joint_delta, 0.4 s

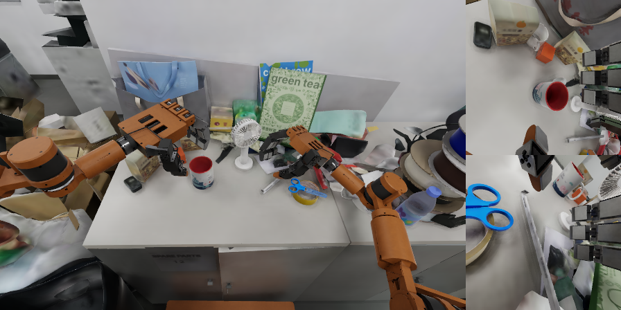R joints 123 -90 -72 -57 -84 -59 106, 595 -152 69, -32 49 -81, -94 -4 35, 67, tips -132 -48 136, -169 -123 131, -145 -151 130, -123 -178 113. L joints -156 -47 -9 114 19 -29 96, 533 146 171, -11 3 -99, 99 11 -10, 92, tips -133 47 138, -184 152 124, -160 181 123, -132 205 111. Torso joints 615. Base. Head 0 46. Camera 85 1 664, 69 0 -72, 1 -100 1

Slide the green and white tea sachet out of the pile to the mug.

R505504502509502497497499t500500500i500500500m501500500 L500500500500500500500499t500500500i500500500m500500500r499501500 B500500500 E500500
